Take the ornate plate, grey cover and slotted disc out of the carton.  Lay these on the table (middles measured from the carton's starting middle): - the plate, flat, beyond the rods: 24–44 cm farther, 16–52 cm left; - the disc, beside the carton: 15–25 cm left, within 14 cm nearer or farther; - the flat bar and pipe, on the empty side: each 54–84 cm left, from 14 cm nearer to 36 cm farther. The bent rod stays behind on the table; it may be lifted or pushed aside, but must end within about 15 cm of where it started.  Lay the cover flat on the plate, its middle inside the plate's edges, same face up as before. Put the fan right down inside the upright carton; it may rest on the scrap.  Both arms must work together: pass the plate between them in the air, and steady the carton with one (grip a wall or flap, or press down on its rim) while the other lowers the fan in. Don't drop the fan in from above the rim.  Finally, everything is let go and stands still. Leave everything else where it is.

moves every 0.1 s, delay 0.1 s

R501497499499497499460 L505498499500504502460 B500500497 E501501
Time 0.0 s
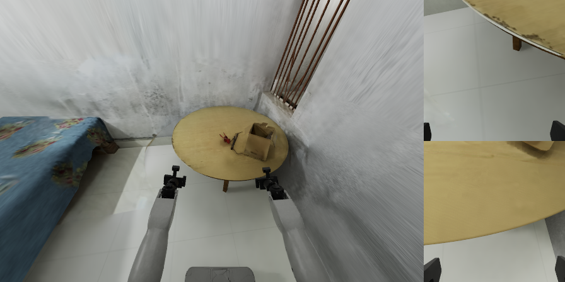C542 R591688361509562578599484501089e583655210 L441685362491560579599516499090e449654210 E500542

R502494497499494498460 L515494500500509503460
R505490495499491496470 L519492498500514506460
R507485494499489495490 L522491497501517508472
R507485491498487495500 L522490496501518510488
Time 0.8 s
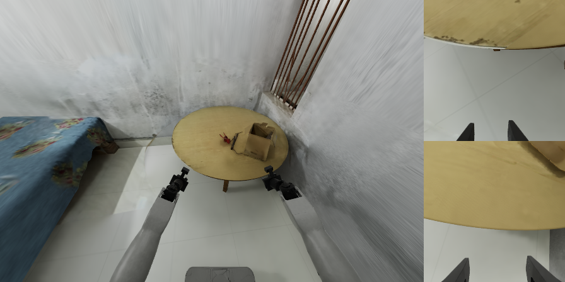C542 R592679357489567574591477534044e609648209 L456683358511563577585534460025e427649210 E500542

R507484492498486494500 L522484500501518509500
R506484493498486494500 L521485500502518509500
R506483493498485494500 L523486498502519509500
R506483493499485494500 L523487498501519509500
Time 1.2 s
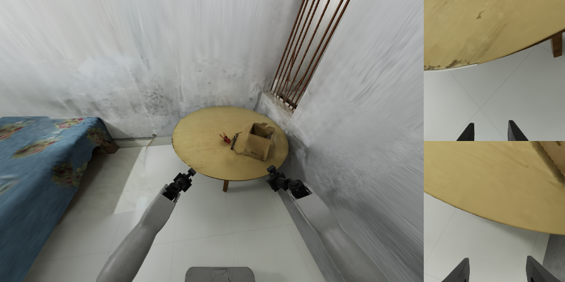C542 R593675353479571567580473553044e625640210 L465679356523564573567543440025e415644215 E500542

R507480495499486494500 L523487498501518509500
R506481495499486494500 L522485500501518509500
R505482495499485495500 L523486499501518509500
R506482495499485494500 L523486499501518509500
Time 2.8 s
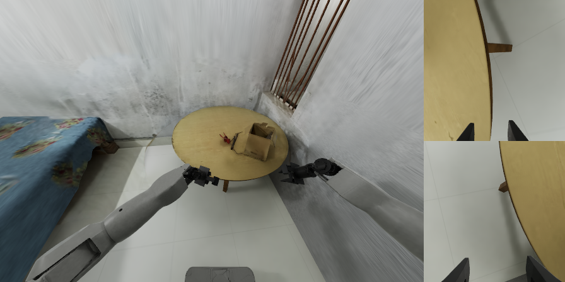C542 R600651341457586527504472596044e661604224 L500668348542584533462550422025e402625252 E500542

R505483496499486495500 L528486498501518508500
R504482496499486495500 L527487498501518508500
R504483495499486495500 L527488497501519508500
R504483496499486495500 L527488497501519508500
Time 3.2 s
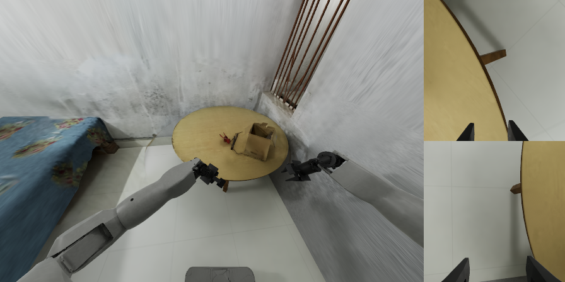C542 R601645338458590515483476596044e663599228 L509665346539589523438544435025e407623263 E500542

R505483496499486495500 L527488498501518508500
R504483495498485495500 L527487498501518508500
R503483496499485495500 L528488497501518508500
R503483497499486496500 L528488496500519509500
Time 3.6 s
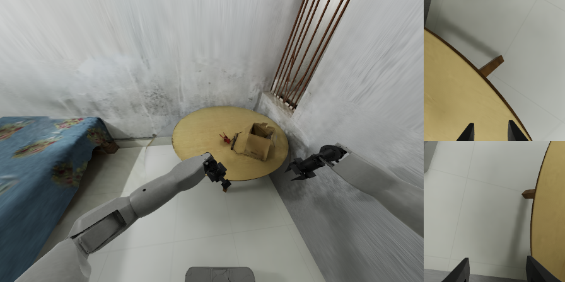C542 R603640335462593503461481590044e664595232 L518662345533594513419535453025e414620272 E500542

R504483495499486496500 L527488496500519509500
R504483495499486496500e505483511 L528487497501518508500
R503483495498486495500e506480512 L528488497501518508500
R505480495498485495500 L527489495500519508500
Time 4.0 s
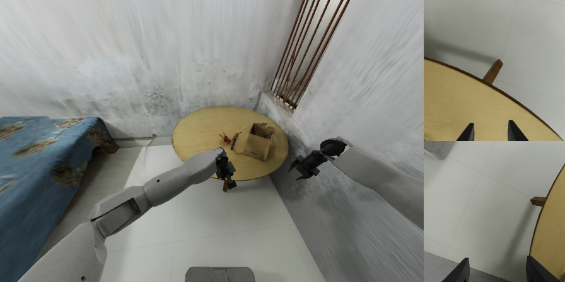C542 R605636331469595491442489581044e664592236 L526659343522597506406523476025e423616282 E500542

R504477498500485496500 L528489495500519508500
R502480497500486496500 L528488496501518508500e525477530
R501485495499487497500e504481510 L526489496501517508500e522472530
R498491497499491498500e506478508 L518488499501512506500
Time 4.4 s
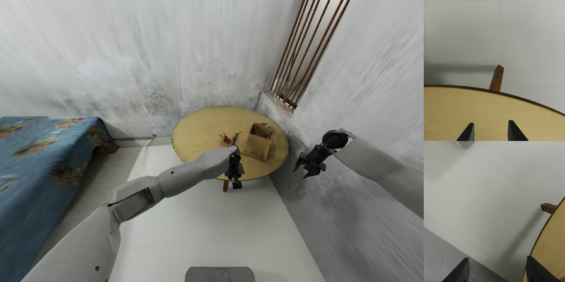C542 R607629330477596484428494569044e665587240 L535658339511599500401511500025e432611290 E500542

R501488498499492498500e506478507 L515488502501509504500
R504483500501492497500 L513492499501509504500
R503483501501493498500 L511495498500509504500e509475519
R500490498500494499500 L512497495500508504500e508471520
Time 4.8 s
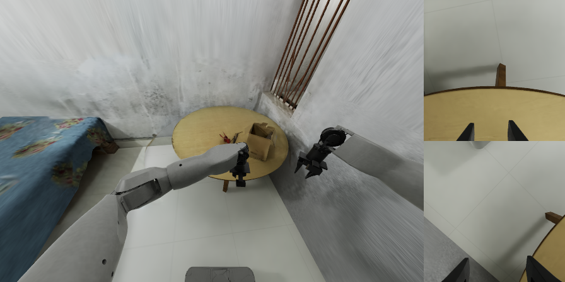C542 R609625329482597481421497561044e666582242 L540656340506600499401506511025e437605297 E500542

R498496498500496500500e504485503 L508492501501506502500e505473517
R498498498500496499500e505482503 L508488505502505502500
R500492500500496499500e504482504 L507492502501505503500
R501485502502495499500 L508497498500506503500e510481512
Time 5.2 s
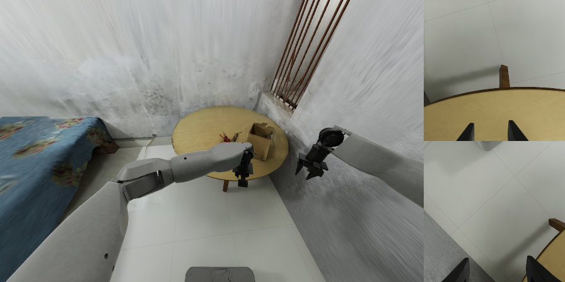C542 R608627326485596476417501556044e667579243 L542652342503600501402503517025e439597302 E500542

R500486503502496499500 L510499493500507503500e509479513
R499495499 L506495499501504502500
R497500498e501495501 L504491504
R497501498e501495501 L501497502
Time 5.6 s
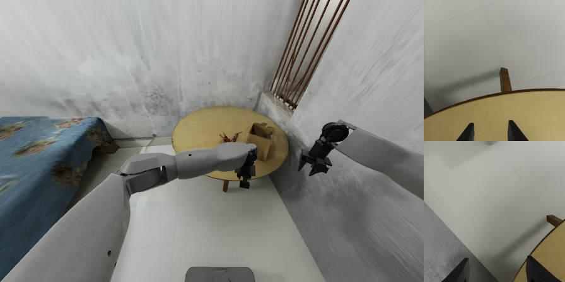C542 R609624327487597477416501554044e668576244 L545652340502600499403502522025e441593304 E500542

R498497501
R498495502 L500501498
R498500499 L500501498
R499503498
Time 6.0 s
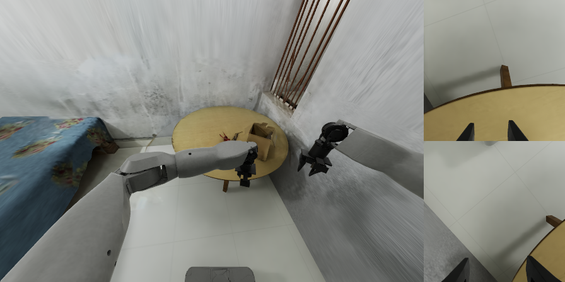C542 R609622328487597478415500553044e668575244 L544653340501600500403501522025e442593304 E500542

hold
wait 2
B505499500
B510499501
B515498501
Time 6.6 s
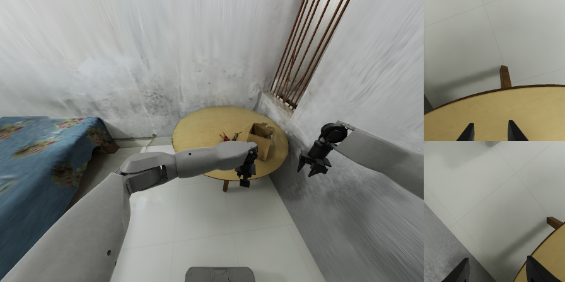C542 R609623328487597478415500553044e668575245 L544653340501600499403501523025e442593305 E500542

B518498501
B519497501
B519497501
B520497501
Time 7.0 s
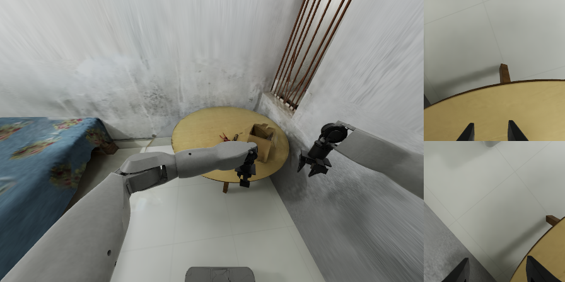C542 R607622330487597478415500553044e666574247 L543652343501600500403501523025e440592308 E500542

B520497501
B520497501
B520497501
B520497501
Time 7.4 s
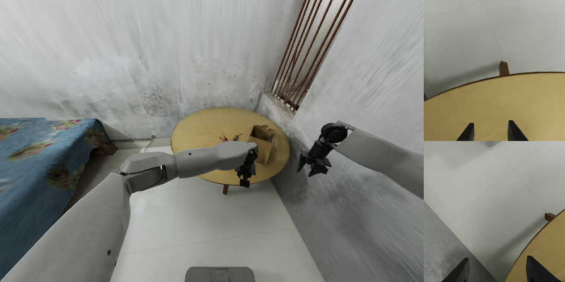C542 R608622330487597478415500553044e666575247 L543652343501600500403501523025e440592308 E500542

B519496501
B519496501
B519496501
B520497501
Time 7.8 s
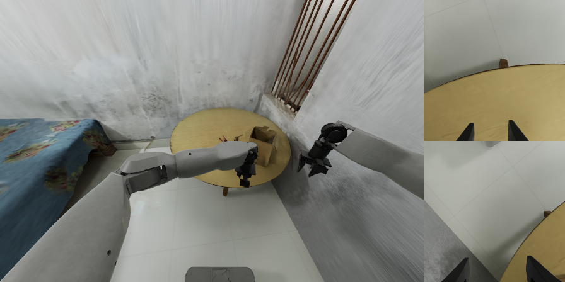C542 R608623327487597478416500553044e667576244 L544654340501600500403501523025e441593305 E500542

B520497501
B520497501
B520497501
B520497501
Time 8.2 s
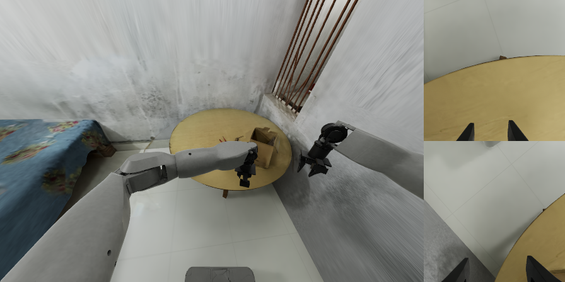C543 R607623329487597478415500553044e666575246 L543653342501600500403501522025e440593307 E500542

B520497501
B520497501
B519497501
B519497501
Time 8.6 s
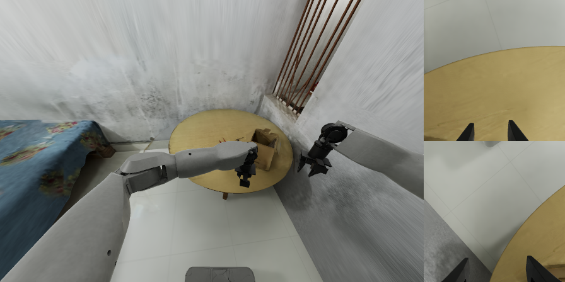C542 R609624329487597478415500553044e668576246 L544654341501600500403501522025e442594306 E500542

B519497502
B520497502
B520497502
B520497501
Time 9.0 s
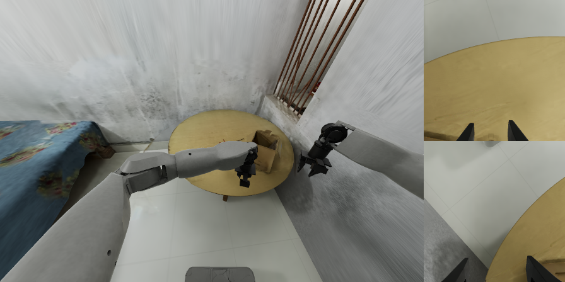C542 R610622330487597478415500553044e669574246 L546652342501600500403501523025e443592307 E500542

B520497501
B520497501
B519496501
B519496501
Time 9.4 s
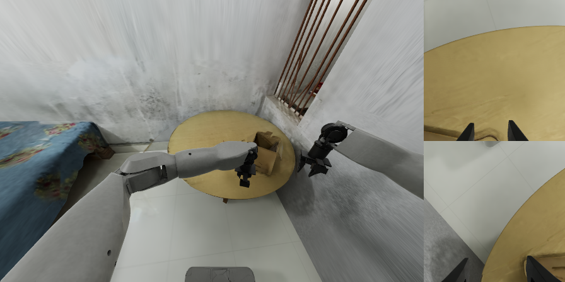C542 R605623330486597479417500555044e662575246 L541653344501600499403501525025e437593312 E500542

B519496502
B520497502
B520497502
B520497501
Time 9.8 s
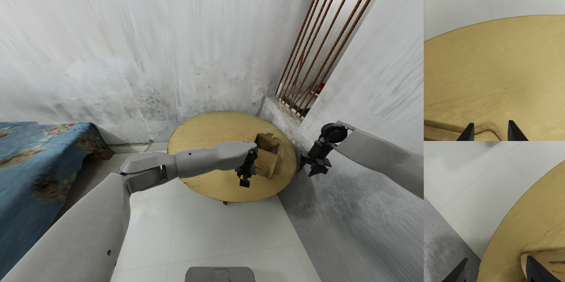C541 R608621334486597478416500554044e667573250 L544651347501600500403501523025e441591312 E500542

B520497501
B520497501
B520497501
B520497501
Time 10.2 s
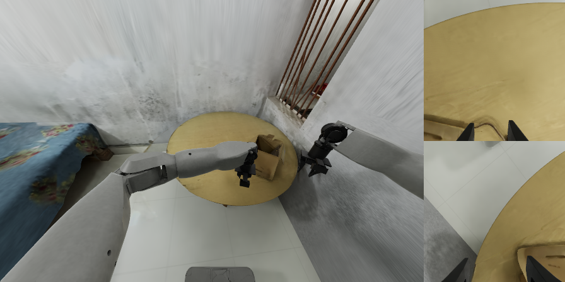C542 R606624327486597478416500554044e664576244 L541654340501600500403501523025e438594306 E500542

B519497501
B519497501
B519497502
B520497502
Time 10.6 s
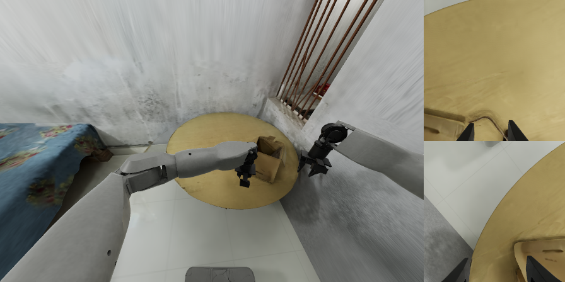C542 R609624327487597478416500554044e668576244 L544654340501600500403501523025e441593305 E500542

B520497501
B520497501
B520497501
B519496502
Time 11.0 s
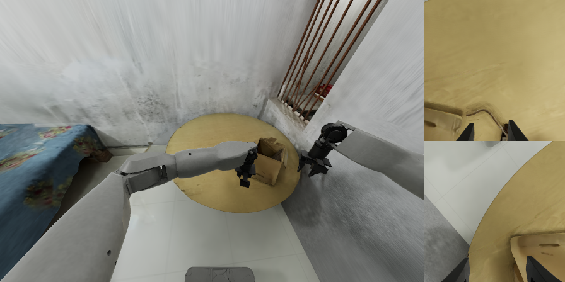C543 R606629328486597478416500554044e664581245 L541659341501600500403501523025e439599307 E500542

B519496502
B519496501
B520497501
B520497501
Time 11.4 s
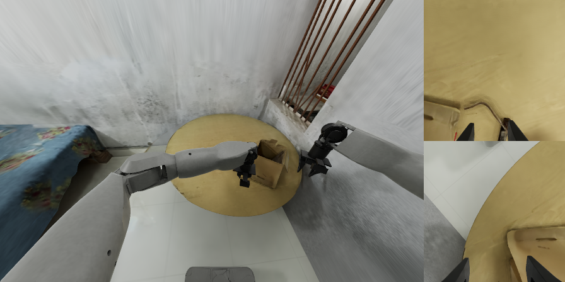C542 R613617331487597478415500552044e673569249 L549647343501600500402501521025e446587306 E500542

B520497501
B520497502
B520497502
B520497501
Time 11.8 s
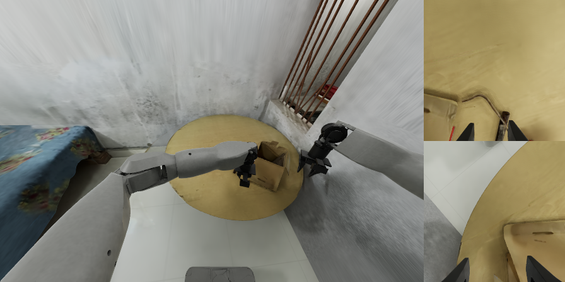C542 R611621327487597478415500553044e670573243 L546651339501600500403501523025e443591304 E500542

B520497501
B519497501
B519497501
B519497502
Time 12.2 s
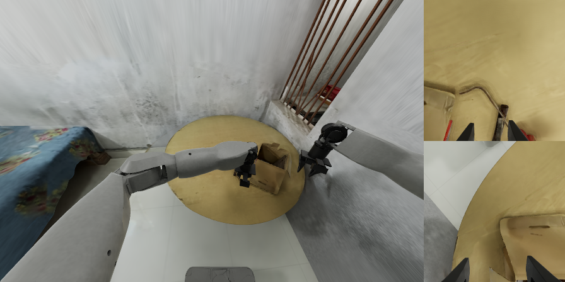C542 R609623328487597478415500553044e668575245 L545653341501600500403501523025e442593306 E500542

B520497502
B520497501
B520497501
B520496501
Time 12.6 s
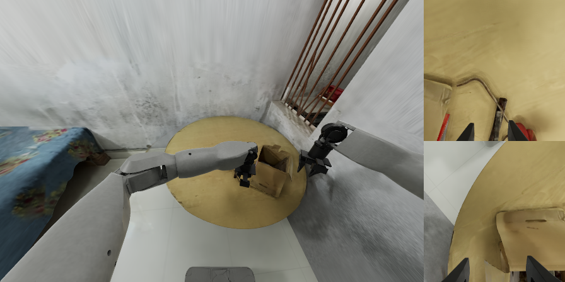C542 R606622330486597478416500554044e665574247 L542652343501600500403501523025e439592309 E500542

B519496501
B519496502
B519497502
B520497501
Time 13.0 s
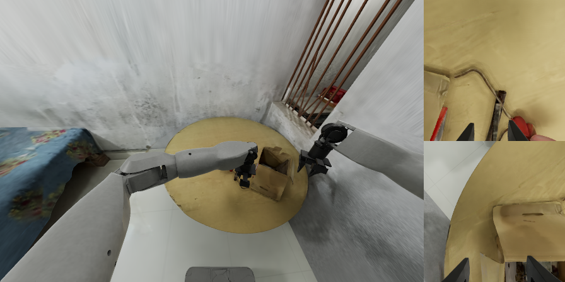C542 R607622330487597478415500553044e667574248 L543652343501600500402501522025e440592307 E500542

B520497501
B520497501
B520497501
B520497501
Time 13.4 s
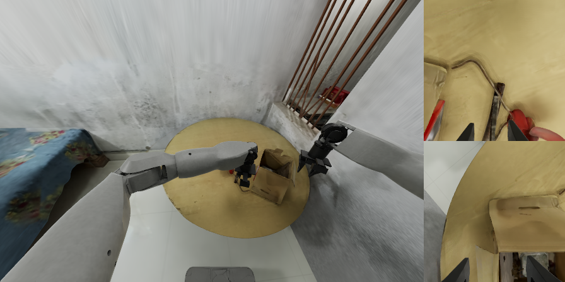C542 R609621328486597478416500554044e667573244 L544651341501600499403501524025e441591307 E500542

B520497502
B520497502
B519497501
B519497501
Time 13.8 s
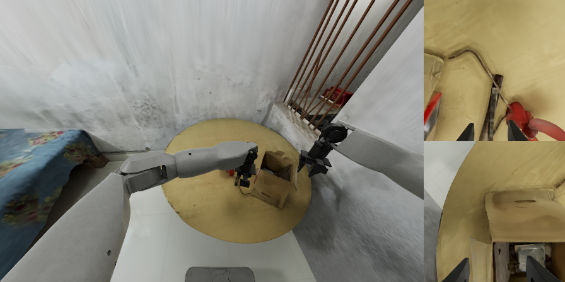C542 R610621333487597478415500553044e669573250 L545651345501600500403501522025e443591310 E500542

B519497501
B519496501
B520496502
B520496502
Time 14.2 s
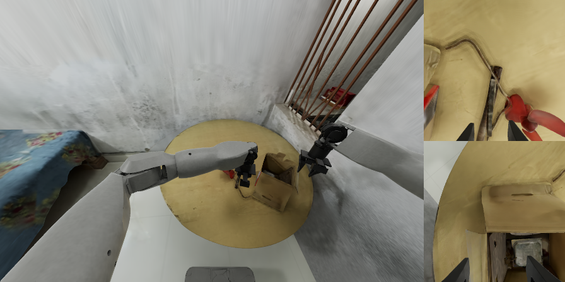C542 R609622328486597478416500554044e667574244 L544652341501600499403501524025e441591307 E500542

B520497501
B520497501
B520497501
B520497501
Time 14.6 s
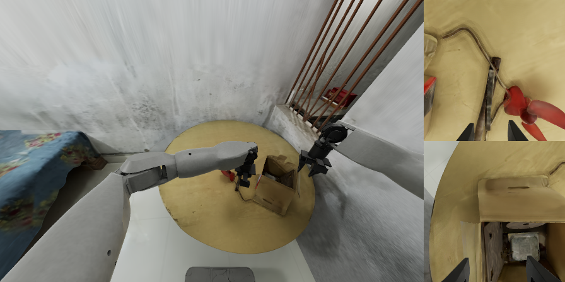C542 R609623329487597478415500553044e668575246 L544653342501600500403501523025e441592307 E500542

B520497502
B519497502
B519497501
B519497501
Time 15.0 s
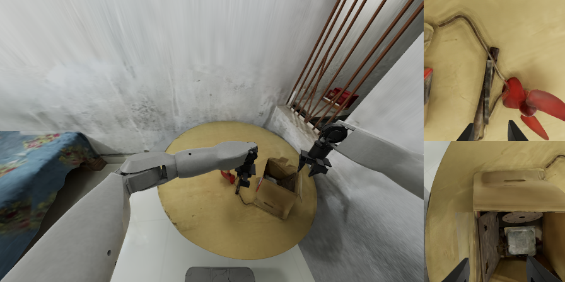C542 R610623327487597478415500553044e668575244 L545653340501600500403501523025e442593305 E500542

B519497501
B520497501
B520497501
B520497502
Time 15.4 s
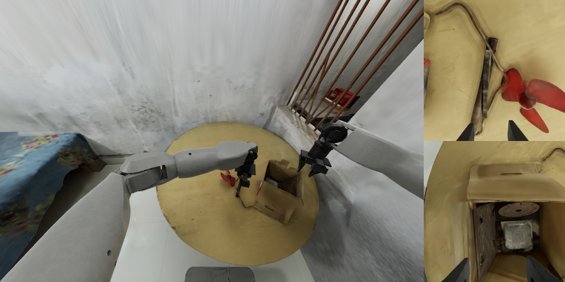C542 R608622331487597478415500553044e667574247 L543652343501600500403501523025e440592308 E500542

B520496502
B520496502
B520496501
B519497501
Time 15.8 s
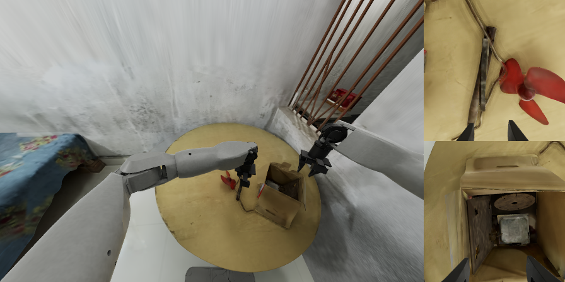C542 R611628330487597478415500553044e671580248 L546658342501600500402501522025e444597306 E500542

B519497501
B519497501
B520497502
B520497502
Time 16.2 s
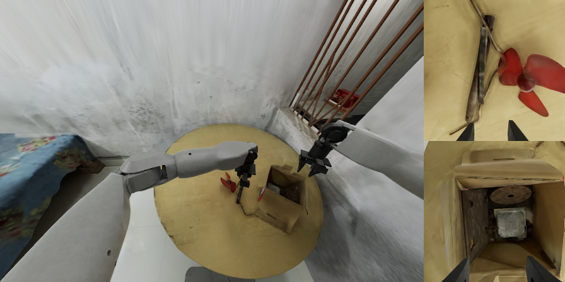C542 R609623327486597478416500554044e667575244 L544653340501600500403501523025e441593306 E500542

B520497501
B520497501
B519497501
B519497501
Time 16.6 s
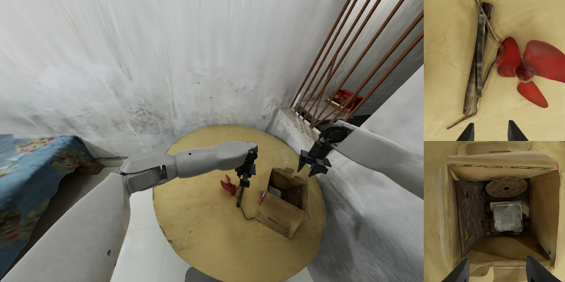C542 R609624328487597478416500554044e668576245 L545654341501600500403501523025e442594306 E500542

B514497501
B510498501
B505498501
hold
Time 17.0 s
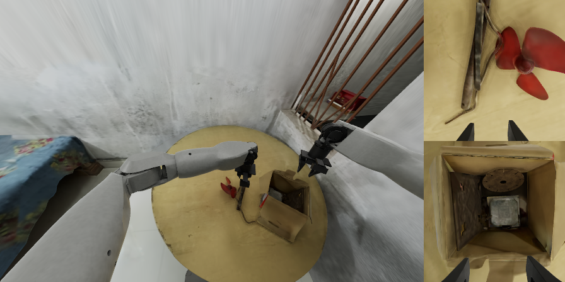C542 R604620329487597478416500553044e663572246 L540650342501600500403501523025e437590307 E500542

hold
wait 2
R504509499501499496500 L503510498500501500500
R509517499502499492500 L506521496
R513526497502498489500 L509531494500503500500
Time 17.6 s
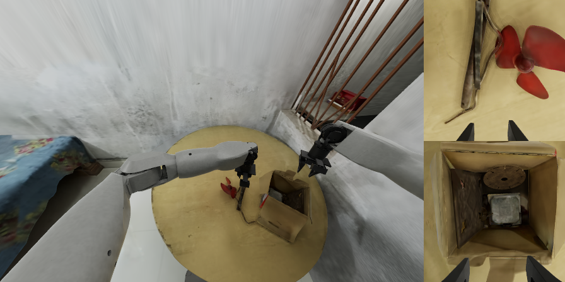C542 R606622329492598480415504553044e663572245 L540652342501600501403501524025e438591306 E500542

R514532496502498488500e501498498 L510536491499503500500e512514495
R514534495502497487500e501498499 L510536491499503500500
R516528498504497487500 L510533494
R515523502505498488500 L509534495500502500500
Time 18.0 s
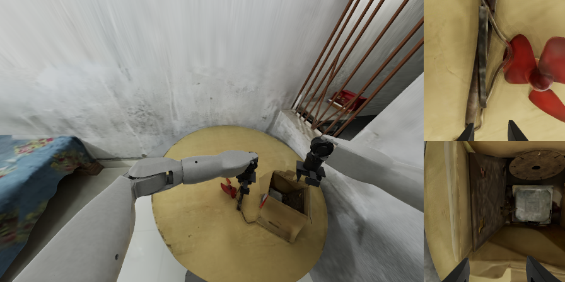C542 R612636327511598483415518549044e663573245 L544666339500600500404500527025e442596304 E500542

R513528499503499490500 L508534494
R507522495500500494500 L505522495e508519490
R502522494499500498500 L503519496499501500500e507519489
R505520498500499498500e500497501 L503521496
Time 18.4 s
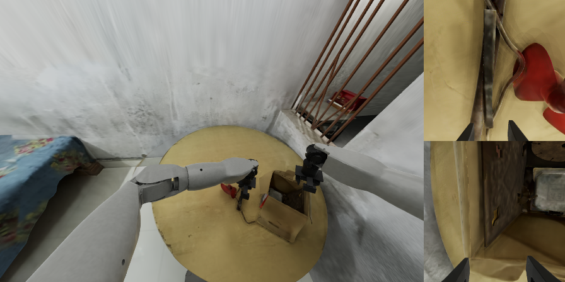C542 R616645326520597485416525549044e663574244 L546676338501600500404501529025e445602301 E500542

R507518498500500497500e501496502 L502521497
R506513500 L502517498
R505506504 L502514499
R503507502 L501512499
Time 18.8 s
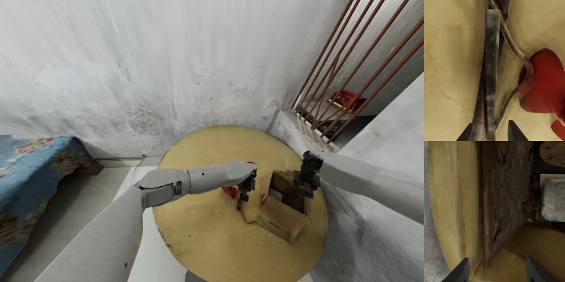C542 R618651325522596485417527549044e663575244 L546682338501600500404501529025e447606299 E500542

R502508499 L501510498e503509494
R502508500 L501509498e503510494
R502509499 L501510496
R501510498e501497501 L501509498
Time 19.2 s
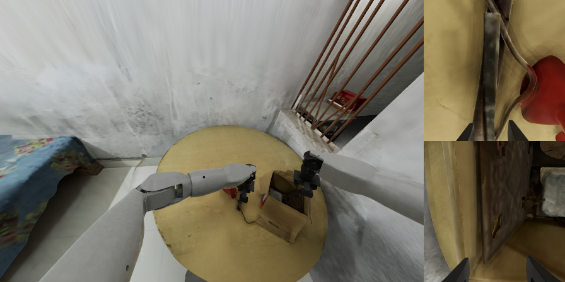C542 R619653326522597486417526549044e663575244 L546686337500600500404500529025e448608298 E500542

R501510498e501496501 L501508500
R502502502 L502504500
R502495506 L502502499
R501496504 L502501498
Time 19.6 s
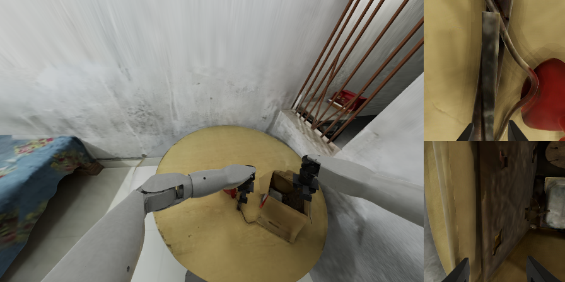C542 R619656325522596485417527549044e663574245 L546688338501600500404501529025e448609297 E500542

L501501499
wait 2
R503507501 L501503499
R506515502501500500500 L501506499500501500500
R508517501 L501508499
